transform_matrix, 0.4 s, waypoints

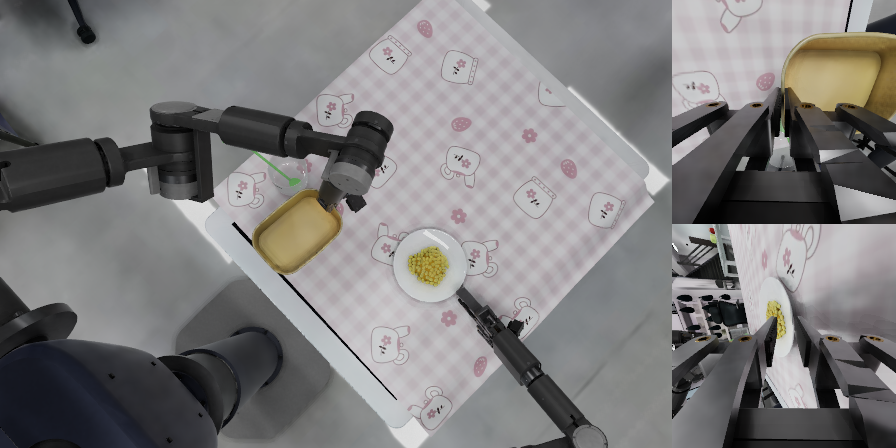R 531 -254 39, 17 84 -51, -11 -50 -86, 21. L 461 72 126, -22 3 -97, -97 8 22, 3. Camera 332 -73 1153, 11 11 -99, 71 -70 0
right matrix: 0.980 -0.107 0.170 0.531 -0.201 -0.501 0.842 -0.254 -0.004 -0.859 -0.513 0.039; gripper: 0.021
left matrix: -0.086 -0.972 -0.220 0.461 -0.996 0.081 0.034 0.072 -0.015 0.222 -0.975 0.126; gripper: 0.003

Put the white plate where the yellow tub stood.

right matrix: 0.977 -0.106 0.184 0.533 -0.212 -0.495 0.843 -0.252 0.002 -0.863 -0.506 0.039; gripper: 0.020
left matrix: -0.087 -0.972 -0.220 0.461 -0.996 0.081 0.033 0.072 -0.014 0.222 -0.975 0.126; gripper: 0.000
